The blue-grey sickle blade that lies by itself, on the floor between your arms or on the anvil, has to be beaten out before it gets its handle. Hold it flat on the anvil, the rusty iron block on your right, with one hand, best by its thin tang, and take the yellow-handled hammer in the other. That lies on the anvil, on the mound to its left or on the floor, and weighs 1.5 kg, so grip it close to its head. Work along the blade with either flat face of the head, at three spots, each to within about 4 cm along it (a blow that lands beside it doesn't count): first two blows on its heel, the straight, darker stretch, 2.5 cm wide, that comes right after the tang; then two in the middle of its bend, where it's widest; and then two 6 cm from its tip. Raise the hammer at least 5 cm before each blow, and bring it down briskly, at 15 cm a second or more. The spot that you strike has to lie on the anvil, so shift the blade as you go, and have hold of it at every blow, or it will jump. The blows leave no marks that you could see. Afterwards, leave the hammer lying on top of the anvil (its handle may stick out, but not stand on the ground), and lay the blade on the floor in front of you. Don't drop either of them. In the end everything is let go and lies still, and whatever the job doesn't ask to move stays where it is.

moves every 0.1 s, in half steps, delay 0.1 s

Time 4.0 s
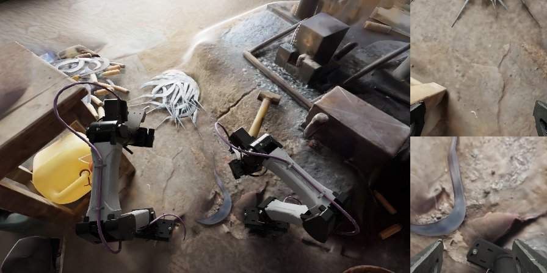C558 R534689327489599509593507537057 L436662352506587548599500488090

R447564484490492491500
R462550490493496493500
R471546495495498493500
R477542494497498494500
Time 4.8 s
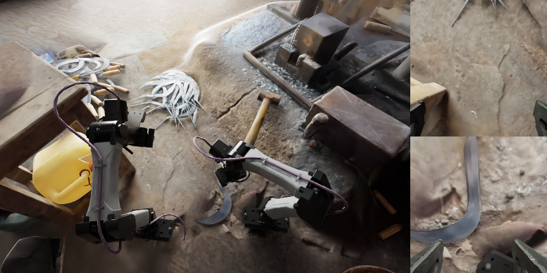C558 R522704323495600501590504544057 L436662352506587548599500488090

R497524494497500494500
R499522494497500494500
R500522490497498492500
R500522490497498492500
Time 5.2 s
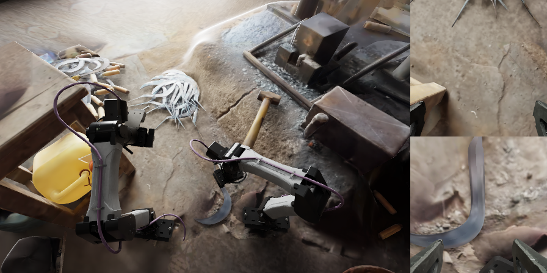C558 R521707323496600500589504545057 L436662352506587548599500488090

R500522490497498492500
R503518491497500492500
R505514493499500494500
R507508493
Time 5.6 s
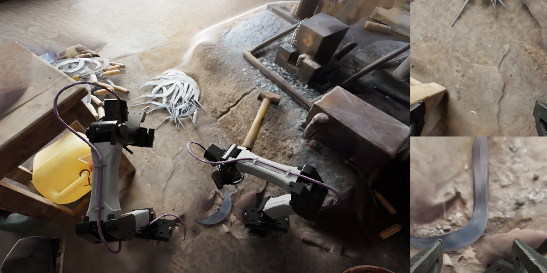C558 R519710323497600499589503546057 L436662352506587548599500488090

R509506494
R509504494499500494500
R509504494499500494500
R509504494
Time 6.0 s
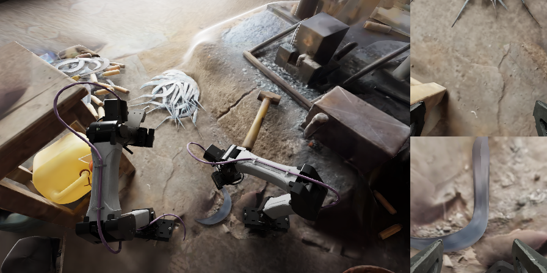C558 R519710323497600499589503546057 L436662352506587548599500488090

R509504494
R508502497
R506502497
R504500497
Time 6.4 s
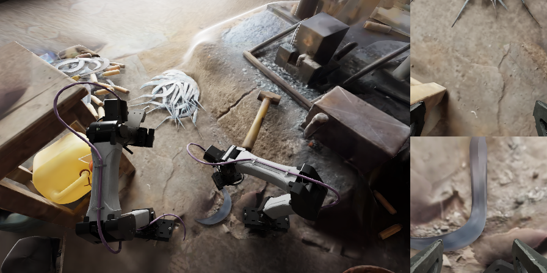C558 R520710322499600499589501546057 L436662352506587548599500488090

hold
hold
hold
hold
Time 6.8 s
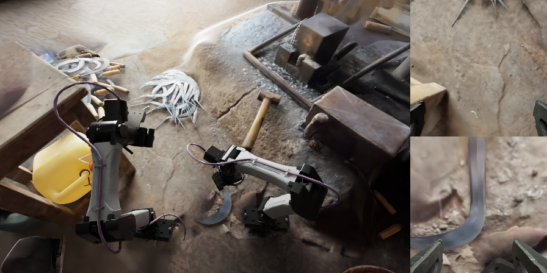C558 R520710322499600499589501546057 L436662352506587548599500488090

hold
R497526505500498500495
R496552511
R494576515500494500500
R487576522503494506500
R480564526506492509500
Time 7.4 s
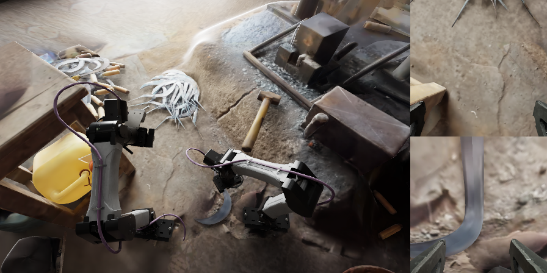C558 R522719321504600496588499547053 L436662352506587548599500488090

R478536528508496511500
R480530526508496511500
R484528523506496509500
R491532518505498507500
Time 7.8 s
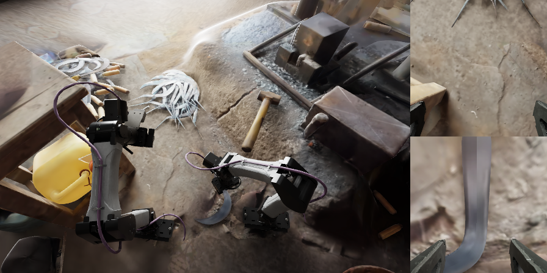C558 R521727322502600497587500549053 L436662352506587548599500488090

R493530517503498506500
R493520517505498507500
R490516516505498505500
R492516513503498506500
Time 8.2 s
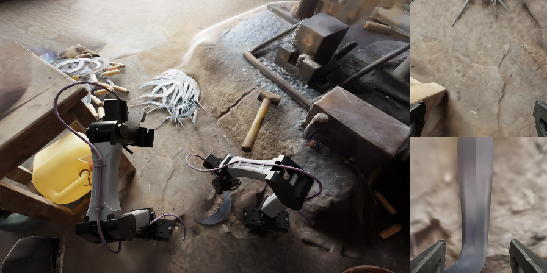C558 R520731323502600497587500550053 L436662352506587548599500488090

R494518513
R496514511
R496512511
R494510511
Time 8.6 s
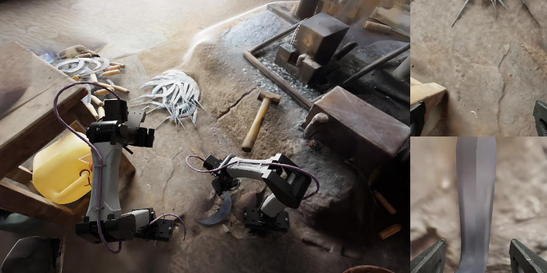C558 R520734323501600497586500550053 L436662352506587548599500488090

R495508509
R497506509
R497502509
R497502509
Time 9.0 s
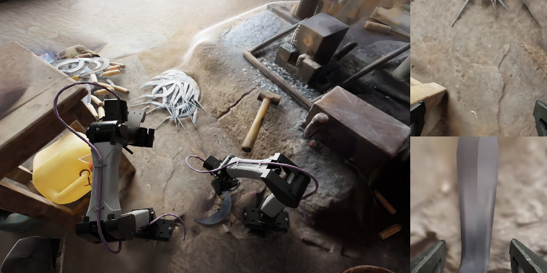C558 R520734324501600498586500551053 L436662352506587548599500488090

R497502509
R497502509
R497502507
R499502504
R499502504
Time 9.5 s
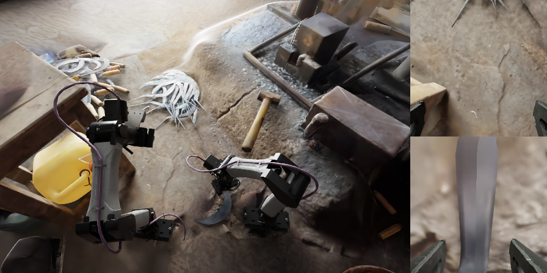C558 R520734324500600497586501551053 L436662352506587548599500488090

R499502504
R499502504
R499502504
R499502504
R499502504
R499502504
R499502504
R499502504
R499506504
R499512504
R499512504
R499510504
R499510504
R499510504
R499510504
R499510504
R499510504
R499510504
R499510504
R499510504
R499510504
R499510504
R499510504
R499508504502500502460
R499506504502500502460
R500502502502500500466
R502502502502500500475
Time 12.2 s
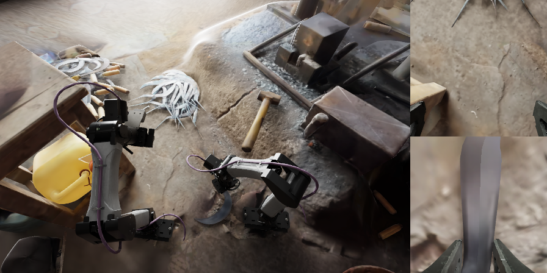C558 R520734324500600498586502550025 L436662352506587548599500488090

R502502502502500500475
R502504502502500500475
R500502502
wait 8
R500494500 L512498488503510495495
R500486500 L524498476507520491495
R500466500 L542496461512534484489
